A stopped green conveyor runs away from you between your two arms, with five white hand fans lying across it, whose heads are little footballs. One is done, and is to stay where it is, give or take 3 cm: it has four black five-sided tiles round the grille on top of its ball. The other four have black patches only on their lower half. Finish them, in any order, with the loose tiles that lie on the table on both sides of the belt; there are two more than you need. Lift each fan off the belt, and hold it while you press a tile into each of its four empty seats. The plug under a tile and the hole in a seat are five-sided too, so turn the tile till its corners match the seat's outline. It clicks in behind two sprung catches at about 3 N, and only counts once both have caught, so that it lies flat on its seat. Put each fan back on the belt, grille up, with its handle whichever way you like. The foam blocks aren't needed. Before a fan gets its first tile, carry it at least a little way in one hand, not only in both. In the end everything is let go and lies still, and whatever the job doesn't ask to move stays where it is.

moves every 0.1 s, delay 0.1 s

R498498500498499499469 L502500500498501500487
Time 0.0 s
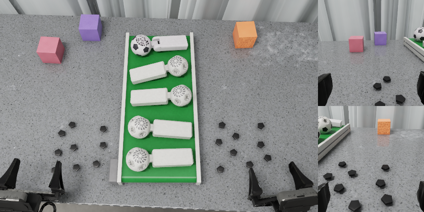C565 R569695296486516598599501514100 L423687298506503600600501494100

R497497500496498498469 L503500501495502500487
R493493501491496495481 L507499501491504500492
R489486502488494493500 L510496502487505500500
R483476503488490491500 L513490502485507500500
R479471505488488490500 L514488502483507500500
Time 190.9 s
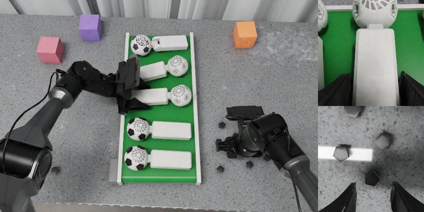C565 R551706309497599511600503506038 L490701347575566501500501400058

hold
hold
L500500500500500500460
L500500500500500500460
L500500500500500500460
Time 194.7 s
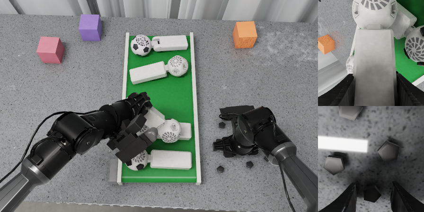C565 R551713310501600502600499510038 L488669324546573551427564474044

R500502498 L506480508518504500490
R500502498 L506481509518504500490
R500502498 L506481510517503500490
R500502498 L507481510516503500490
R500502498 L507480510516503499490
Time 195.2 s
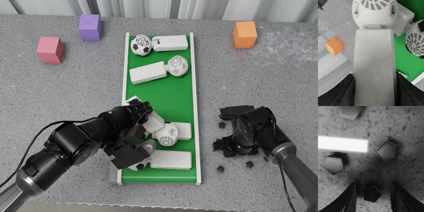C565 R551713310501600502600499510038 L489667321546569555423562487044

R500502498 L507482511514502498490
R500502498 L506484513512501497490
R500502498 L506485514510500496490
R500502498 L506485514510500496490
R500502498 L506485515509499496490
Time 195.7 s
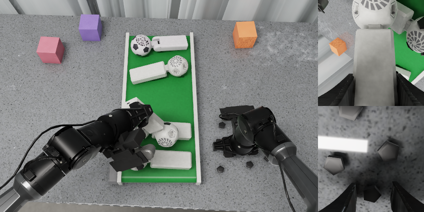C565 R551713310501600502600499510038 L489666320547568556421561491044

R500502498 L506485515509499496490
R500502498 L506486513508499496490
R500502498 L506489511506499496490
R500502498 L505492508504499497490
R500502498 L503495505502500498490
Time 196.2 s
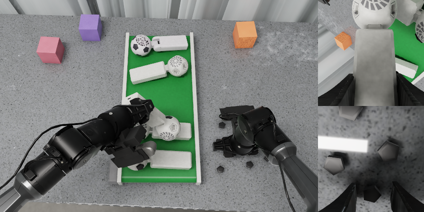C565 R551713310501600502600499510038 L490663323548563561423564495044

R500502498 L502497502
R500502498 L501498501
R500502498
R500502498
R500502498
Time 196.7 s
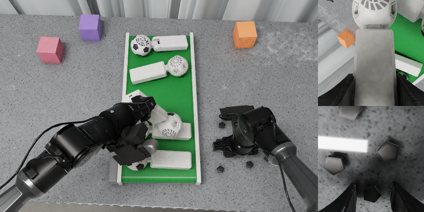C565 R551713310501600502600499510038 L490662324549562562424564496044

R500502498
R500502498
R500502498
R500502498
R500499498500500500500
R500496498501500501500
R500494498
R500492498502500501500
R500492498
R499492499
R500492499
R500492499
R500492499
R500492499
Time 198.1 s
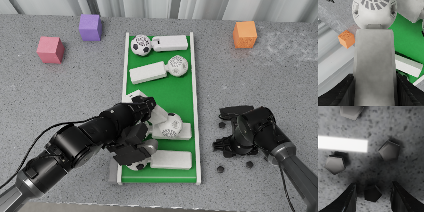C565 R551712310501600502599499510038 L491662324549562561424565496044

R500494499
R500497500
hold
hold
hold
R500500500500500500476
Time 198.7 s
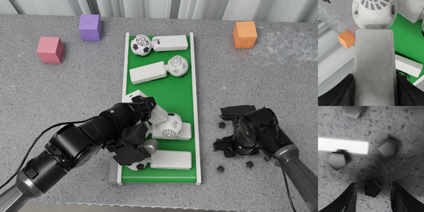C565 R551711310500600503599500510038 L491662324549562561424565496044

R500499500501500500476
R500500500500500500487
hold
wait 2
R499494500503500501506
R499487501505500502500
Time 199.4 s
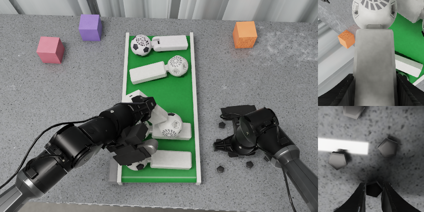C565 R551711310500600504599500510018 L491662324549562561424565496044

R494476504509498505500
R489469506512497506500
R475461511514492508500
R464457516516488510500
R457454517516485511500
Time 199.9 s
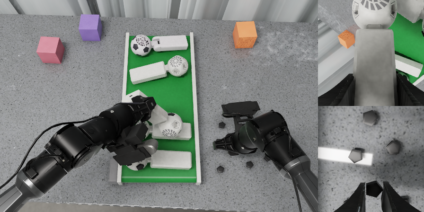C565 R545699312491598518598506517018 L491662324549562561424565496044

R454452516516485512500
R453448513517484512500
R452445510518484513500
R453443506518484513500
R453441503518485514500
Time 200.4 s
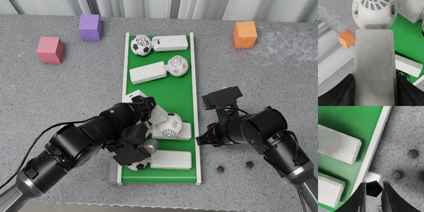C565 R528681314473591531591513540018 L491662324549562561424565496044

R458445502517487514500
R463448501515488513500
R469462504512491510500
R474474507509494508500
R479484508506496506500
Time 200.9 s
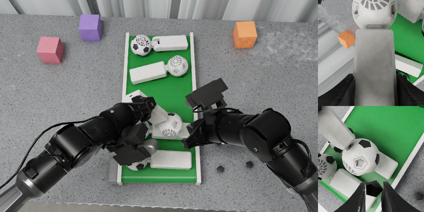C565 R516667312459584536581516556018 L491662324549562561424565496044

R482491510504498505500
R484495511503498505500
R485497512503499504500
R486497512503499504500
R486496512503500504500
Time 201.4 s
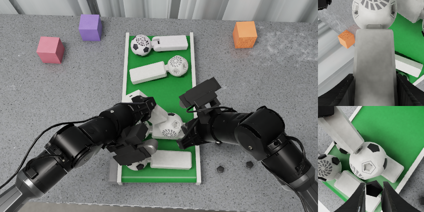C565 R514669313459585534580516558018 L491662324549562561424565496044

R488493512504500505500
R489490511505500505500
R489489510505500505500
R489489510505500506500
R490489510505500506500
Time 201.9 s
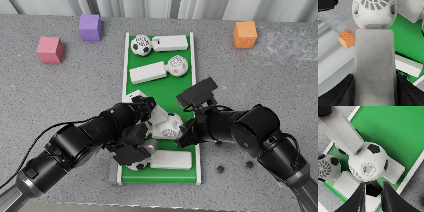C565 R513669313459585533580516558018 L491662324549562561424565496044

R491491509504500505500
R494493506503500503500
R497496503
R499498501
hold
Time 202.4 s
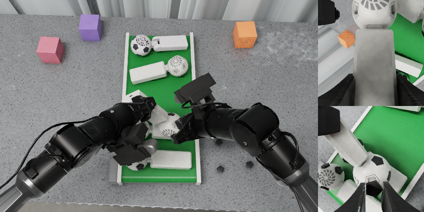C565 R511667315455582536579517559018 L491662324549562561424565496044

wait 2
R500502498499501500500
R501505496
R501505496
R501505497498501500500
R501504498
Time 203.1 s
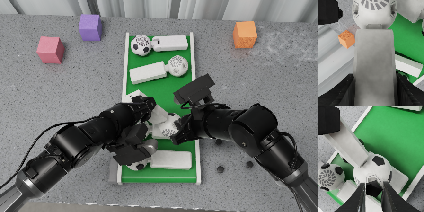C565 R510668315455582536579518559018 L491662324549562561424565496044

R501504499498501499500
R500505499
R500506499
R500506499
R500506500498501499500
R500507501497501499500
R500507501
R500505499
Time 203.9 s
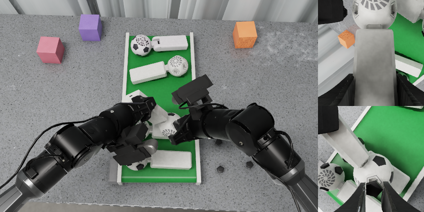C565 R509670315456583534579518558018 L491662324549562561424565496044

R500502498
R501502498
R501502499
R501502499
R501501498
R501501498
R501502498
R501501499
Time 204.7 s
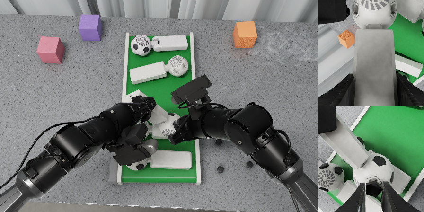C565 R509670315456583534580518558018 L491662324549562561424565496044

hold
R500502499
R499504499499500499500
R499505500
R499506501
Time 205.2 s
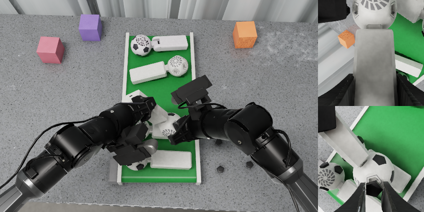C565 R509671315456584533580519557018 L491662324549562561424565496044

R499506501
R499505502499500499500
R499504502
R499503502
R499502501
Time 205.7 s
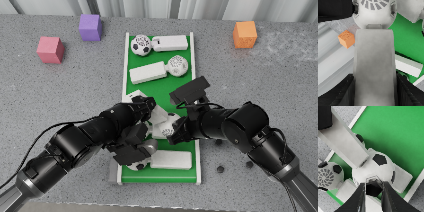C565 R509672315457584532580519557018 L491662324549562561424565496044

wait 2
R499501502
R499502502
R499502502500500499500
R499501501
R500501501
R500500501
R499501501
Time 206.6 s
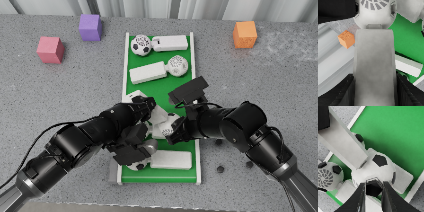C565 R508673316458585532580519557018 L491663324549562561424564496044

R499502502
R498503502499499499500
R497505503
R497506503
R498506502499499498500
R498505502
R498505501 L501498499
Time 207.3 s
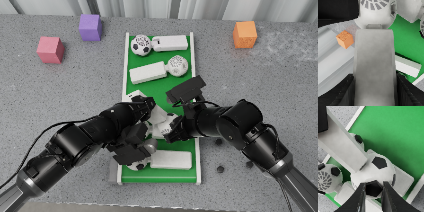C565 R507674317458585531580519557018 L490663324548563561423564495044

R499504500 L501498499
R500504500 L501498499
R500504500 L501497499
R500503500 L501498499
R500503500 L501498499
R500503500 L501497499
L501497499
L501496499
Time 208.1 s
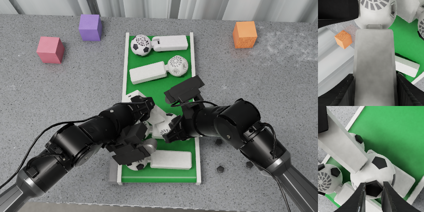C565 R507675317458586530580519557018 L490664324548563561423563495044

L501497499
L501497499
L501497500
L501497500
L501497500
L501497500
L501497500
L501497499
L501498500
R501498499500500500514 L501498500
R503496498 L501498500
R503493497501501501506
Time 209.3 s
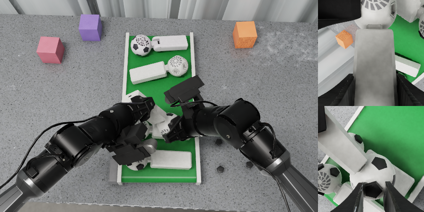C565 R508675317459586531580517557030 L490663324548563561423564496044

R503492495
R504488494502501503500
R506486493502501503500
R505487494502501503500
R504489495 L498502501
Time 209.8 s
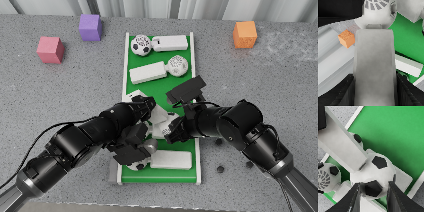C565 R508674316459585532580517558029 L491662324550561562425566496044

R503492496 L497505500
R502492496 L497505501
R502492496 L497505501
R502492496 L497504500
R501492497 L498504500
R500493498 L498505500
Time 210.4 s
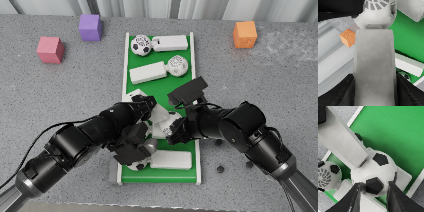C565 R509673315458585532580517558029 L491661324550560562425566496044

R500495499 L498506500
R500497499 L498506500
R500498500 L498505500
L498505500
L499505500
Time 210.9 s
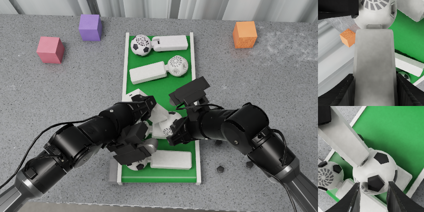C565 R509672315457584533580518557029 L491662324550561562425566496044

L500504500
L500503500
L500503500
L500503500
L500502500
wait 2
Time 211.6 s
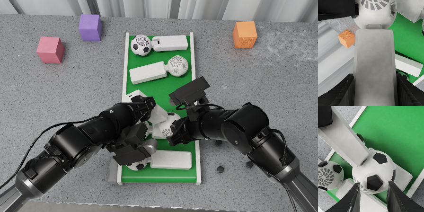C565 R509672315457584533580518557029 L490662324549562562424565496044

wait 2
R499500500500500500477
R498501499500499500477
R498502499499499500490
R497503499
R497505501499499499500
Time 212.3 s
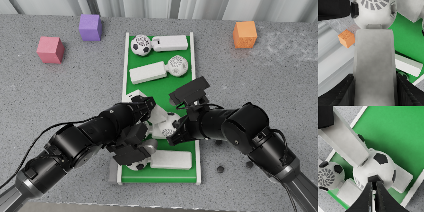C565 R509672315457584532580519557003 L490662324549562562424565496044

R496508502
R495509503498499498500
R495511504498499497500
R494512504498499497500
R495510502498499498500
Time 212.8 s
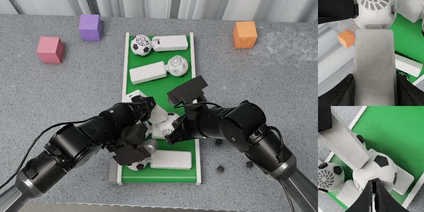C565 R508673316457585531580519557003 L490663324549562561424564496044

R497509501
R497507500 L500498500
R497507500 L500497500
R497507500 L501497500
R497507500 L501498500
R498506500 L501497500
R499505500 L501497500
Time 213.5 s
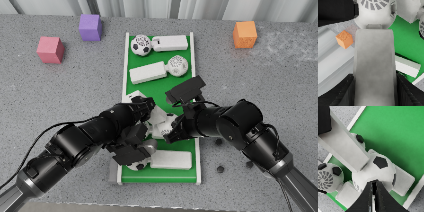C565 R507674316458586530580519557003 L490664324548563561423564495044

R499504500 L501496500
R500503500 L501495500
R500503500 L501495500
R500502500 L501496500
R500502500 L501496500
L501496500
L501496500
L501496500
L501497500
L501497500
L501497500
L501497500
R503494498502500501500 L501497500
R506487495503500502500 L501497500
R511476491506501504500 L501497500
R515465488508501506500 L501498500
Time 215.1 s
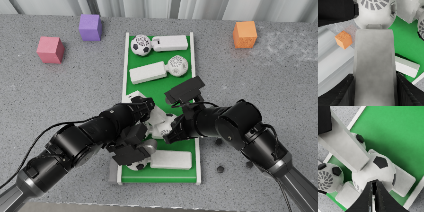C565 R508674315458585531580519557003 L490663324549562561424565495044

R518469488507502505534
R520476489506503504534 L498507499499500504490
R523497491501504499521 L497513499498500505490
R526514493497506495500 L497513499498500505490
R528524494495507493500 L496512500498500505490
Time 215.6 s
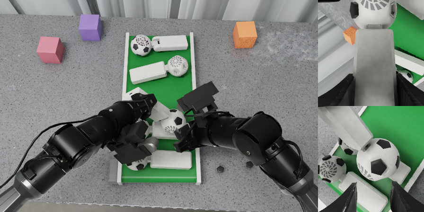C565 R514672311458584533581518557037 L491660324551559563426568496044

R529527493494507492500 L497511500498500504490
R529527492494507492500 L498508500499500503490
R522515495497505495500 L499505501
R523515493496505494500 L500503501
R525518491495505493500 L500502501
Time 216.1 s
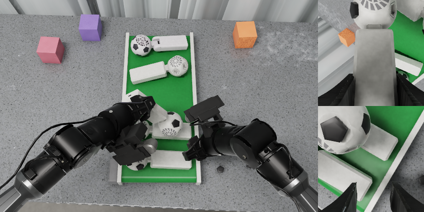C565 R522685307470591527586514550037 L490662324549561562424565496044

R530524489494506492500
R525517491495505494500
R526517490495506493500
R528519488495506492500
R532523485494506490500
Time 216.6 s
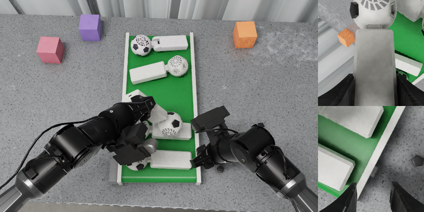C565 R530696303480596520589509544037 L490662324549561562424565496044

R526515489495505493500
R522514491495504493500
R520514491494503493500
R520515490494503492500
R518512492495503493500
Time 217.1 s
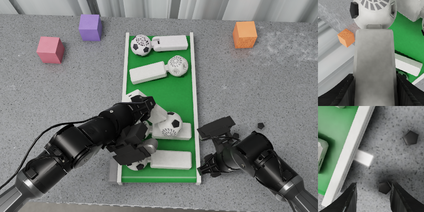C565 R536703299488598514591505541037 L490662324549561562424565496044

R514512495494503493500
R511512496494502494500
R510511497494502494500
R510507497495501495500
R510503497497501496500
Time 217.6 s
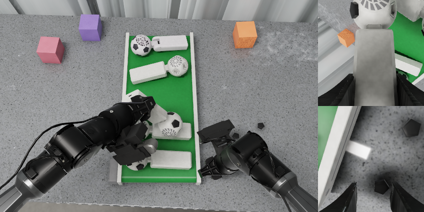C565 R537708298493599509592503539037 L490662324549561562424565496044

R510500497498501496500
R510500497498501497500
R509502498497501496500
R509505498496501495500
R508506497496501495500
R508506497495501496500
R507506497495501496500
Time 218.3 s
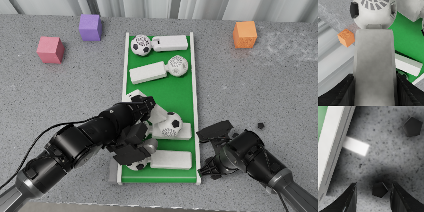C565 R538710299495600507592502539037 L490662324549561562424565496044

R507505497496501496500
R506502496497500497500
R506499496498501497500
R506499497498501497500
R506499496498501498500
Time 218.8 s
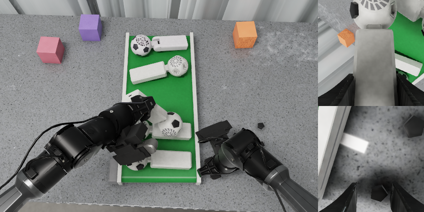C565 R538712299497600505592501538037 L490662324549561562424565496044

R506499496498500498500
R505499497
R504499498
R503498500
R502498500
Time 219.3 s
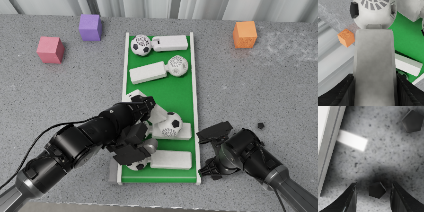C565 R539712298498600503593500538037 L490662324549561562424565496044

hold
hold
hold
hold
hold
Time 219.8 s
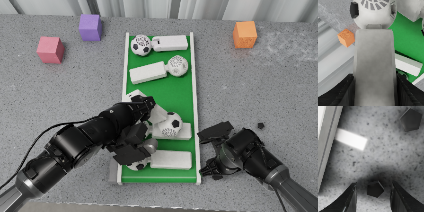C565 R540711298498600503592500538037 L490662324549561562424565496044

R500499501500501500500
R500499501500502500500
R500499501500503500500
R501499500500504500500
R501500500500504500500
R501500500500504500500
R501500500500503500500
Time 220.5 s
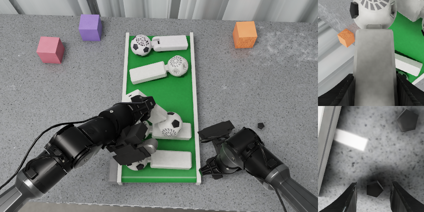C565 R540711298499600503593500536037 L490662324549561562424565496044

hold
hold
hold
hold
R500500500500501500476
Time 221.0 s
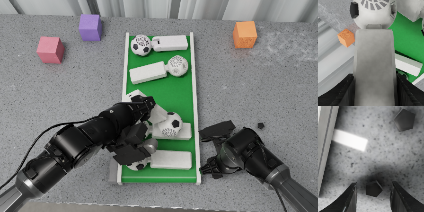C565 R540711298499600503594500534037 L490662324549561562424565496044

R500500500500500500476
R500500500500500500487
hold
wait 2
R500500500500500500506 L500502498498500498490
L499504497497499497490
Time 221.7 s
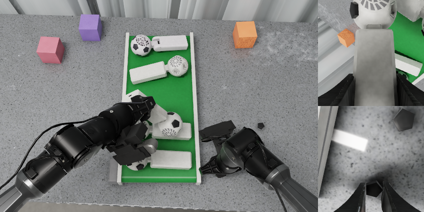C565 R540711298499600504594500533018 L490663324549562562424565495044

L498506494494497493490
L497507492491496489490
L495506490489494485490
L494504489488492482490
R500495500502500501500 L493504490487491481490
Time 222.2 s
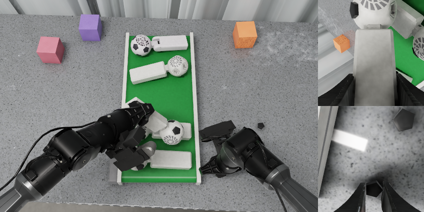C565 R540711298499600504594500533018 L489668320553564556432572483044

R500489500504500503500 L492504491487490481490
R497482501506500506500 L492504491487490481490
R494478501506501509500 L492504492487489480490
R487477501504502513500 L491504493486488480490
R479476503502502517500 L491504494486488480490
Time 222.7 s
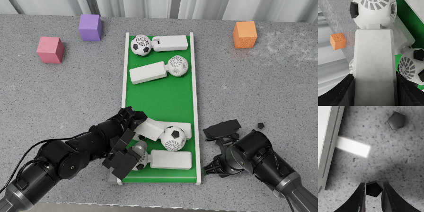C565 R540704298491599510595505532018 L486672316560561552454580461044

R473475505501502520500 L490505495486487481490
R470474506501502521500 L490505495487487481490
R469471508501503523500 L490505496488488483490
R468468510502503524500 L491505497489489485490
R469464513504503524500 L493503498491491488490
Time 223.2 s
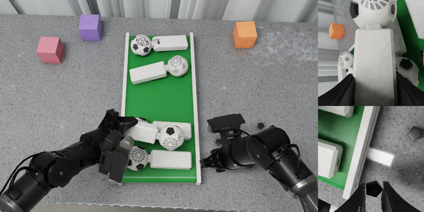C565 R532695300468594511592529527018 L482675314564556553479579442044

R469461514505503525500 L495502499493493491490
R470457516506503525500 L497500499496496494490
R470454518507503526500 L499499499497498496490
R473452519508503525500 L500499499498499497490
R475453518508503523500
